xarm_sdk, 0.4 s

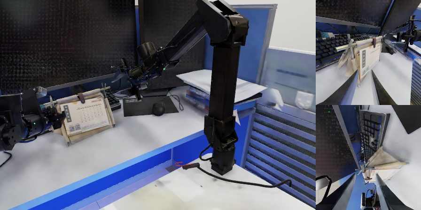R 433 -195 156, 72 51 -48, -52 -6 -85, 46. L 382 37 114, 62 -74 -26, -66 -67 35, 28. Camera -306 153 433, 74 -54 -40, -59 -80 0
right.set_servo_cartesian([433.5, -195.3, 156.5, -119.1, 12.6, -61.8])
right.set_gripper_position(444)
left.set_servo_cartesian([382.1, 36.8, 113.5, 127.2, -64.3, 5.5])
left.set_gripper_position(270)

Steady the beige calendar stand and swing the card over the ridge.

right.set_servo_cartesian([438.8, -192.9, 157.3, -119.0, 12.6, -61.8])
right.set_gripper_position(380)
left.set_servo_cartesian([382.6, 36.3, 115.1, 126.8, -64.7, 5.8])
left.set_gripper_position(262)
